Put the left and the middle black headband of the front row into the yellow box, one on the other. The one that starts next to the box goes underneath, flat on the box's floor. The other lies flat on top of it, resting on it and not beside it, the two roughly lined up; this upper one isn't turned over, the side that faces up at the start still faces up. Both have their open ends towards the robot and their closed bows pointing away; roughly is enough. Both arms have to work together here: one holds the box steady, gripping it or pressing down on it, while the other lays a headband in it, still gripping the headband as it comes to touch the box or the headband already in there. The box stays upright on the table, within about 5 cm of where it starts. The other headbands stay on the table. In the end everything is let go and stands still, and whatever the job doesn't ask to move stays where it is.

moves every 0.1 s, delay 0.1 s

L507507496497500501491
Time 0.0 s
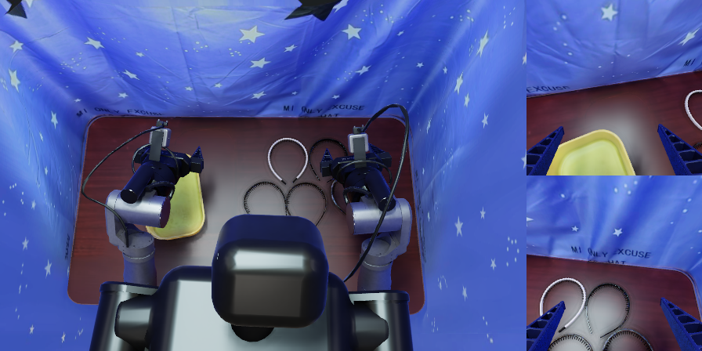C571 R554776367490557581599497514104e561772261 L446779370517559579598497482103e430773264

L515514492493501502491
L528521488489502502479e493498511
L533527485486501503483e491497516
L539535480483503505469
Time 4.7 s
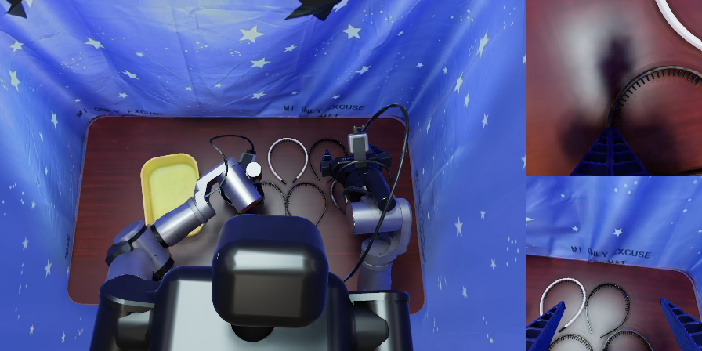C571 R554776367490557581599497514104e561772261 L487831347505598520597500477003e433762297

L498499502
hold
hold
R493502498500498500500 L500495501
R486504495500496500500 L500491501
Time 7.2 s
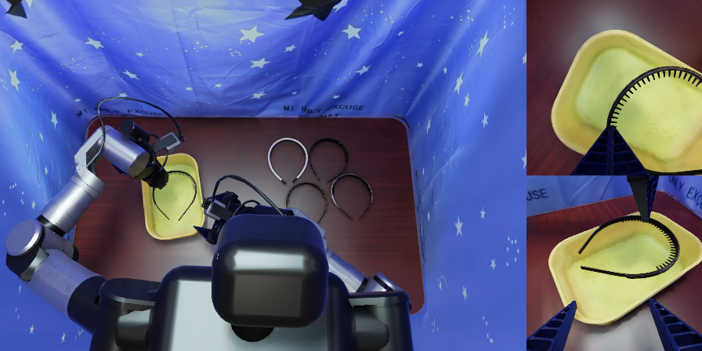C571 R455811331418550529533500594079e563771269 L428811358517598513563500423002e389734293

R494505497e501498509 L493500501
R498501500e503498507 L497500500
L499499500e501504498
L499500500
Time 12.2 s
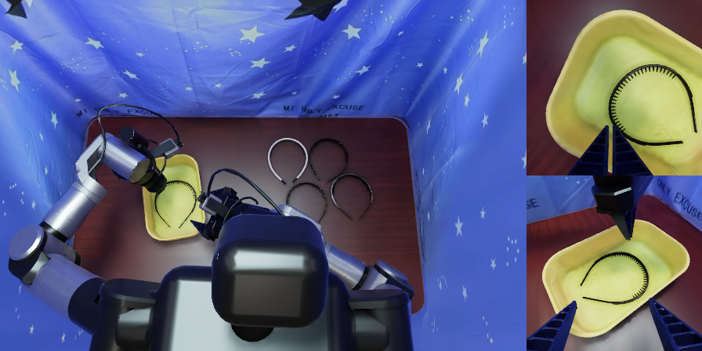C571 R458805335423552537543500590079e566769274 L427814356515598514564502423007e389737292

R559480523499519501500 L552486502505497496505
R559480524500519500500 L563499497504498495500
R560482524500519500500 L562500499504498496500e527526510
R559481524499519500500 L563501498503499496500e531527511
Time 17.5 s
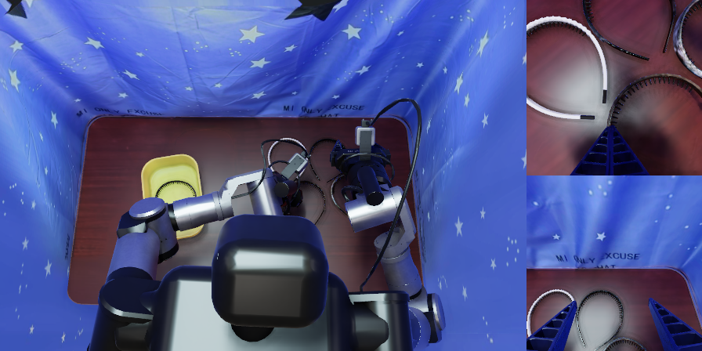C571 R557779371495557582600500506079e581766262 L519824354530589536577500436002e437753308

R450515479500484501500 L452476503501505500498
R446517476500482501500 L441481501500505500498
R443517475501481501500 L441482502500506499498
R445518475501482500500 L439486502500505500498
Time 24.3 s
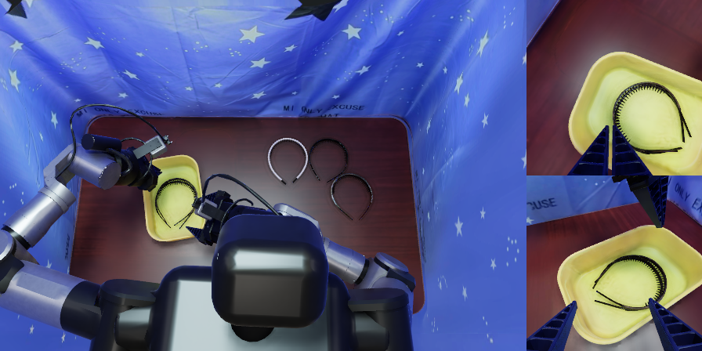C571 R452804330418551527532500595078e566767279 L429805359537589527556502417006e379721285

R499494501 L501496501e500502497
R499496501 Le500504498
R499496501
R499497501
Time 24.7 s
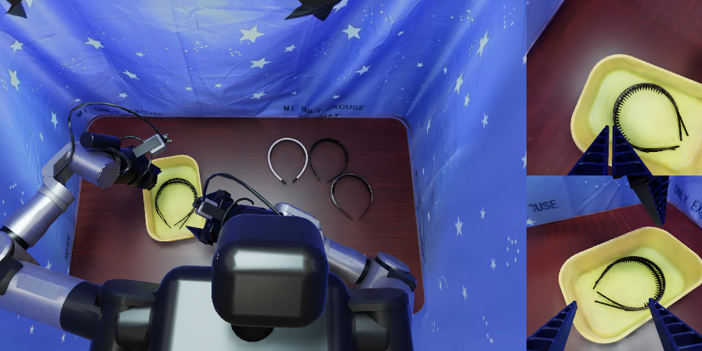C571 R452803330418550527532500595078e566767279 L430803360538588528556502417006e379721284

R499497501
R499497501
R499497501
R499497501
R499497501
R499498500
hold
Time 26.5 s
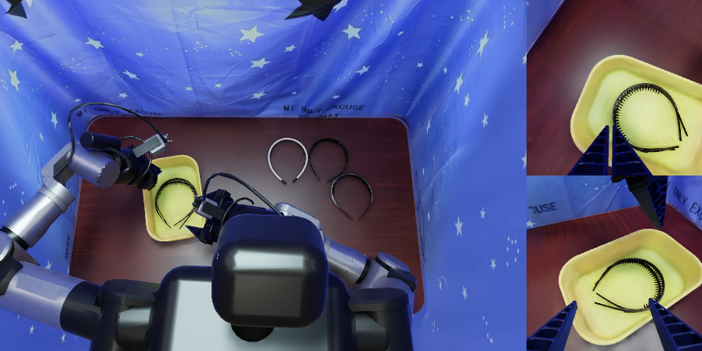C571 R452802330418550528532500595078e566767279 L430803360538588528556502417006e378721284

done
